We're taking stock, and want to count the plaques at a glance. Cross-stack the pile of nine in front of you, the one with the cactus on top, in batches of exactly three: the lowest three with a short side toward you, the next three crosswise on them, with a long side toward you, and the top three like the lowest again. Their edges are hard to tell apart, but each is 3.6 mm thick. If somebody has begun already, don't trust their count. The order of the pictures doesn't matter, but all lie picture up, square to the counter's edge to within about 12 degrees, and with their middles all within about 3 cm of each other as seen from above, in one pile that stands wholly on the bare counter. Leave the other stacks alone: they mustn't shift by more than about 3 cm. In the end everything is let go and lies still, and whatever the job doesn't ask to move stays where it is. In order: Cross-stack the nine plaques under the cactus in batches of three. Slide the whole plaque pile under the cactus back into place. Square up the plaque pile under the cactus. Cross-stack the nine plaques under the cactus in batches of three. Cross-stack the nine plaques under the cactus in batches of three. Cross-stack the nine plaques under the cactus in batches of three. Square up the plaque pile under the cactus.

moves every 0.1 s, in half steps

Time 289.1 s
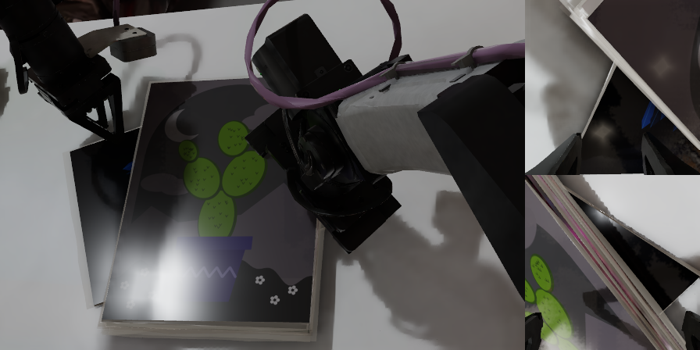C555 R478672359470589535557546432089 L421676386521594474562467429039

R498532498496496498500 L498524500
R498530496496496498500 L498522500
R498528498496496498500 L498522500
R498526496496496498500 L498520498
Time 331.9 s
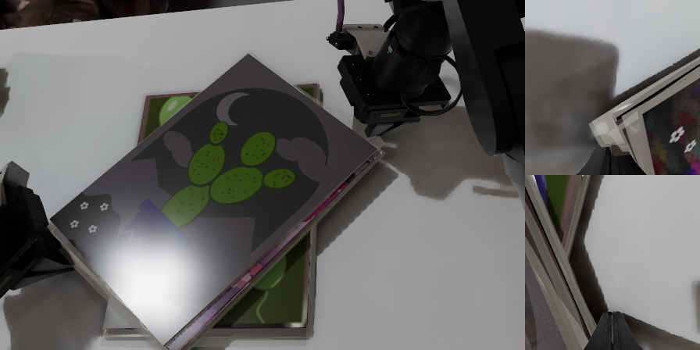C555 R490681376451587493583549529000 L413681349543589514581455537000

R505492422488524497500 L493470593516542501500
R503496414488524497500 L497468612516542499500
R496500406486524497500 L513474591520540495500
R490498406486522497500 L517468591516542493500
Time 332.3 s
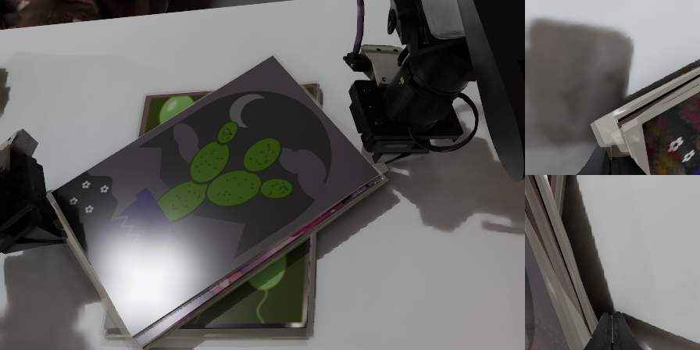C555 R492681368451587499585549520000 L410681359541591506587459525000

R486494403484522497500 L525468591517536491500
R482492399484522497500 L531470580515534489500
R476492395484524499500 L539470576513532487500
R472490395484526501500 L547470575511532485500
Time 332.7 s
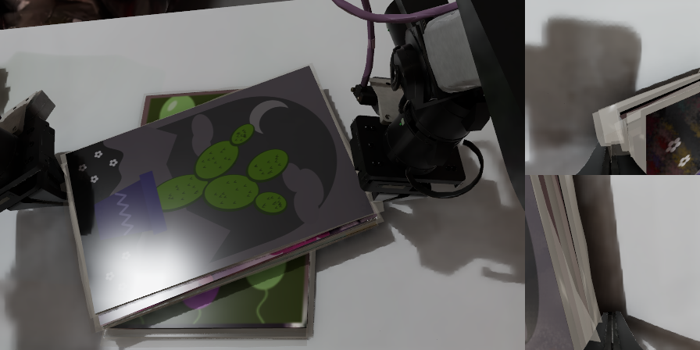C555 R491681357452587504587548510000 L411681370541591503591459513000

R466490406486524501500 L552472569509530485500
R465488418486522503500 L556476559507528486500
R463484414488524501500 L557478547507526486500
R469482414490522499500 L550480531507520486500
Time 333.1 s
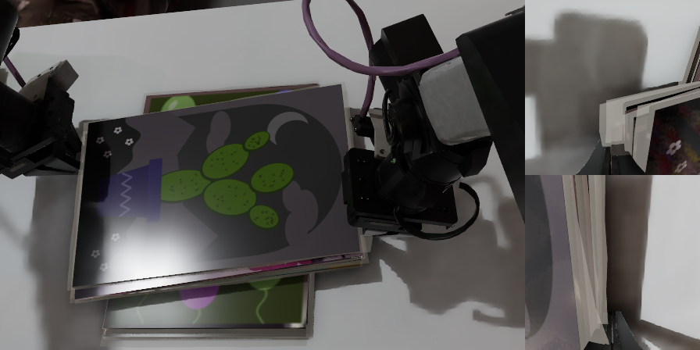C555 R488681347452588505588548502000 L415681379541591501591459502000

R477478443488516501500 L545478523505518486500
R482480471494516504500 L543478517503516486500
R480482469496512504500 L545478521501516486500
R476484467498510504500 L547478521503514484500
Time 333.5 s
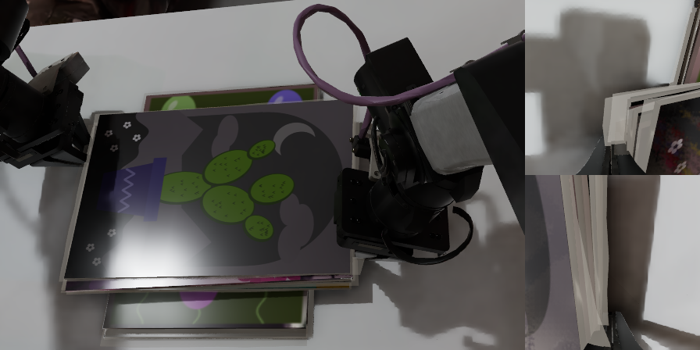C555 R486681344453588506588547493000 L417681381541591499591459498000

R474484467498508504500 L545478521503514484500
R476482465498506504500 L545476517503514484500
R476480465498504506500 L547478517503514484500
R476482469496502506500 L547478513503512484500
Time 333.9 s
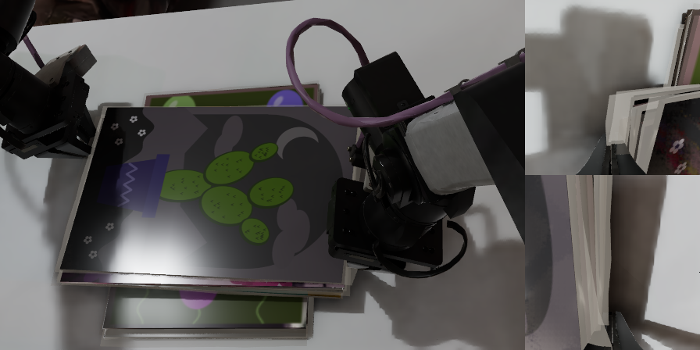C555 R485681341454589508588546489000 L418681383540591498591460495000

R480482475498500506500 L545478509501510484500
R483482479498500506500 L541480508501508484500
R483482479498498506500 L540480506501508484500
R483480479498498506500 L540480506501508484500
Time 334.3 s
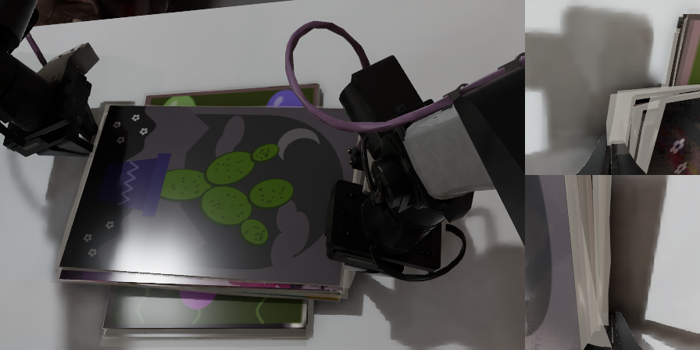C555 R485681341454589508588546488000 L418681384540591498591460494000

R500500500500500500500 L500500500500500500500
L500500500
hold
R498496498
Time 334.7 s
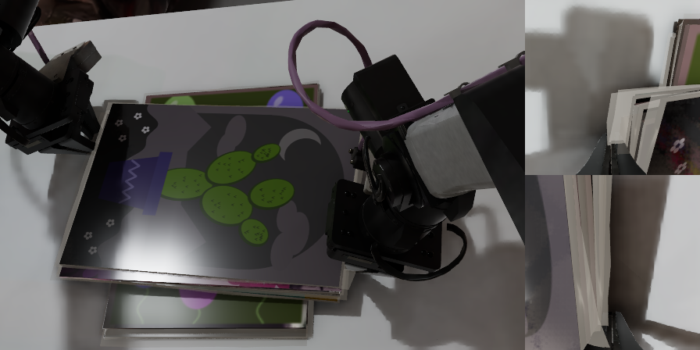C555 R485681341454588508587547487000 L418681384540591498591460493000

R500494498
R500494498
R502492496
R502490496
R502490498
R502490496
R502490496
R502490496
R502490496
R502490496
R502490496
R502490498
R502490496
R520480493 L482488499
R535468490 L466478502
R543424487 L456434503
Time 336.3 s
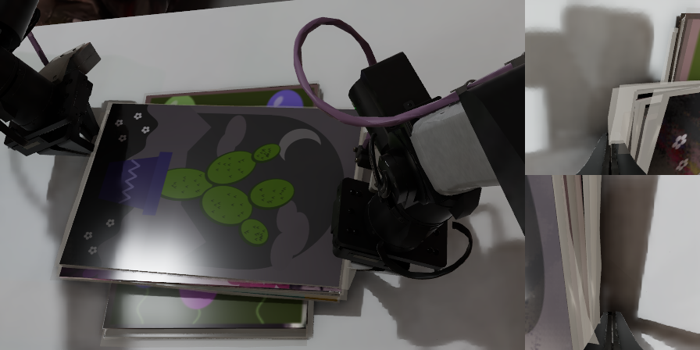C555 R487680341454589508588546487000 L418681383540591495591459494000

R543378485 L452392507
R515382485506504506514 L471394520508508500514
R493412486509510512508 L496414526514514499506
R476452471505520518514 L515452515512524501505
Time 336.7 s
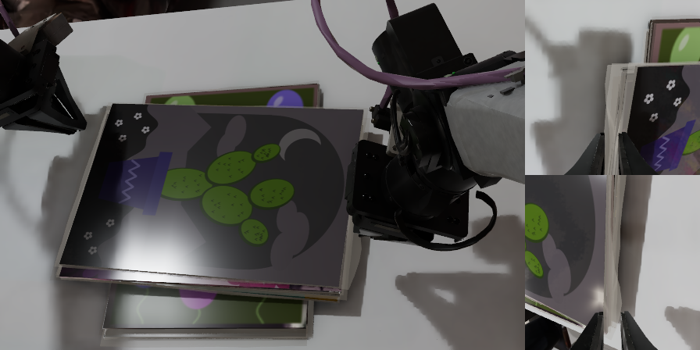C555 R491667342453587514586548487011 L415669385541591496591459492006

R464470466501530524506 L525476509508530504500
R450464473510536531516 L535480514510536503506
R443450491518542535511 L535486522510536505505
R442444503520546539517 L531494522508536508506
